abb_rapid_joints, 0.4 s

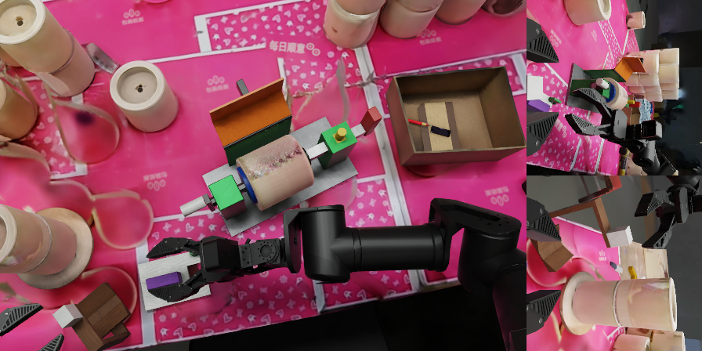R joints -36 -28 78 -108 -40 19 9, 287 228 159, 7 93 -37, 99 -11 -8, 60. L joints -47 103 -110 -90 76 -61 -60, 243 400 242, 43 -85 -31, -89 -45 1, 60. Camera 213 28 1021, 24 -6 -97, -25 -97 0
T_ROB_R: MoveAbsJ [-35.6,-27.6,77.6,-108.3,-39.8,19.0,8.7], vmax, fine, tool0;
T_ROB_R: g_MoveTo 60.1;
T_ROB_L: MoveAbsJ [-47.1,103.5,-110.3,-89.5,75.6,-60.6,-60.1], vmax, fine, tool0;
T_ROB_L: g_MoveTo 59.8;

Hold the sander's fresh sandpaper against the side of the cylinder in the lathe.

T_ROB_R: MoveAbsJ [-46.2,-27.0,90.3,-103.9,-40.9,19.4,8.3], vmax, fine, tool0;
T_ROB_R: g_MoveTo 59.7;
